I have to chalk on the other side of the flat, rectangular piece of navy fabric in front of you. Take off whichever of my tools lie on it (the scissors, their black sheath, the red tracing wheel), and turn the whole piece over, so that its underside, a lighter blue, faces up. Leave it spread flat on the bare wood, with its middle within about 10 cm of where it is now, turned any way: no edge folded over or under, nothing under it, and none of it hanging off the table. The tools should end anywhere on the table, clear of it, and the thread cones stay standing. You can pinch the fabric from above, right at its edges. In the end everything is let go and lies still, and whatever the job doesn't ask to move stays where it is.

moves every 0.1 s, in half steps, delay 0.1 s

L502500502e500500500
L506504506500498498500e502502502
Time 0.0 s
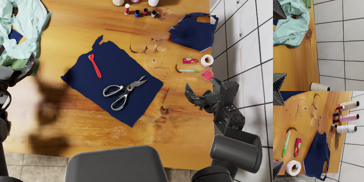C578 R582687303479560577597500526108e578672180 L411682329519526595598501480108e416673185

L513506513500494496500e506504506
L523510517500492494500e508506508
L535514520498492492500e511508513
L541518524499490490500e513510517
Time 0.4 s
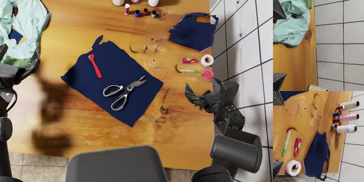C578 R582687303479560577597500526108e578672180 L414684331515526595599499485108e417674187

L547520524497488490500e515510519
L555524523495488490500e515510521
L563524523495486490500e517510521
L571526520493486490500e519510523
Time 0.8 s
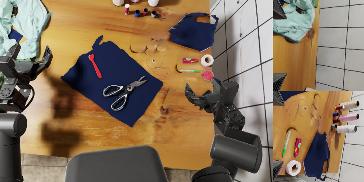C578 R582687303479560577597500526108e578672180 L423688336507527596600492495108e420676190

L577530514491488489500e521510523
L582530508490488491500e521510523
L586532501488488493500e523510525
L589530493486488493500e523510525
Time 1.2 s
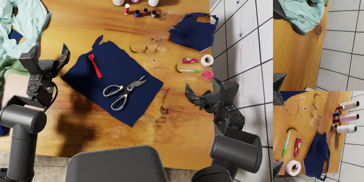C578 R582687303479560577597500526108e578672180 L437694339498534594599486508108e424678195

L589528487484490495500e523508525
L587528481484492499500e521508525
L585524474486492501500e521506523
L584522468484494501500e521506523
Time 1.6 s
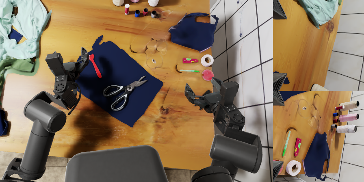C578 R582687303479560577597500526108e578672180 L453700335489544589597486519108e428680200

L580518464484496503500e521504523
L570512464488496505500e519504521
L564510461488496505500e517504517
L556508461488498507500e515502517
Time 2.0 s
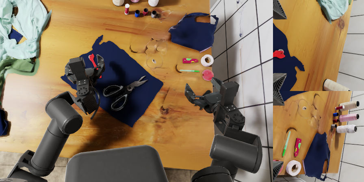C578 R582687303479560577597500526108e578672180 L467703327483553583596491525108e432680204

L548504464490500507500e513502515
L540504468492500506500e511502513
L531502476494500506500e509500511
L523502481496500506500e508500508
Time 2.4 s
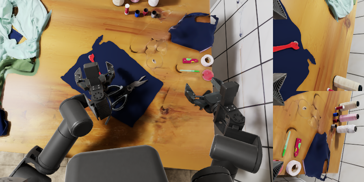C578 R582687303479560577597500526108e578672180 L475704320479558579596498527108e434681207

L515500489e504500504
L508502494e502500500
L502500500
hold
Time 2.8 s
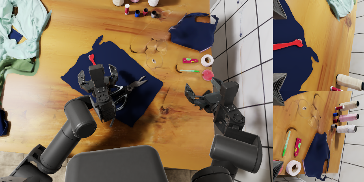C578 R582687303479560577597500526108e578672180 L478704318478559578596500527108e435681208

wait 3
L498506502500500500460
L498512504500500500460
L498510504500500500460
L498512504500500500460
